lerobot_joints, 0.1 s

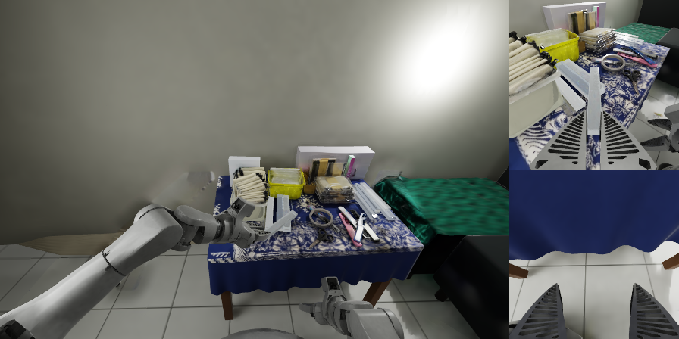R joints -68 1 0 -102 0 -55 1, 417 -217 -217, 49 2 -87, 0 -100 -3, 119. L joints 35 40 32 -121 -40 56 -6, 534 -17 63, 50 -58 -64, -75 -66 1, 23. Base. Camera 40 26 633, 85 -1 -53, -2 -100 0
{"right_j1.pos": -68.5, "right_j2.pos": 1.1, "right_j3.pos": 0.2, "right_j4.pos": -102.5, "right_j5.pos": -0.2, "right_j6.pos": -54.8, "right_j7.pos": 1.0, "right_grip.pos": 99, "left_j1.pos": 35.0, "left_j2.pos": 39.9, "left_j3.pos": 32.3, "left_j4.pos": -120.5, "left_j5.pos": -40.3, "left_j6.pos": 55.8, "left_j7.pos": -6.1, "left_grip.pos": 19, "forward.pos": 0.0, "left.pos": 0.0, "turn_left.pos": 0.0}

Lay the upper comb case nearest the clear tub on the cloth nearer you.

{"right_j1.pos": -68.5, "right_j2.pos": 1.1, "right_j3.pos": 0.2, "right_j4.pos": -102.5, "right_j5.pos": -0.2, "right_j6.pos": -54.8, "right_j7.pos": 1.0, "right_grip.pos": 99, "left_j1.pos": 30.1, "left_j2.pos": 48.9, "left_j3.pos": 37.2, "left_j4.pos": -116.0, "left_j5.pos": -36.4, "left_j6.pos": 45.6, "left_j7.pos": -23.5, "left_grip.pos": 13, "forward.pos": -0.1, "left.pos": -0.2, "turn_left.pos": 0.0}
